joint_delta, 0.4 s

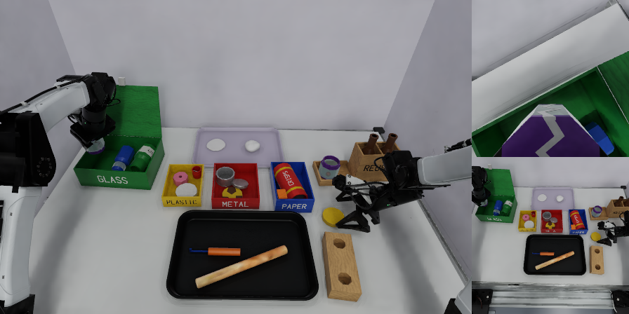R joints 0 107 55 -23 -43 -68, 345 -281 37, 18 68 -71, -97 26 0, 88. L joints -4 136 127 -63 -24 -59, 537 441 121, 32 40 -86, 85 -53 6, 56. Camera -169 5 677, 75 0 -66, 1 -100 1

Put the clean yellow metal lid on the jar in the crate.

R509511495536504517501 L501493483524512496458
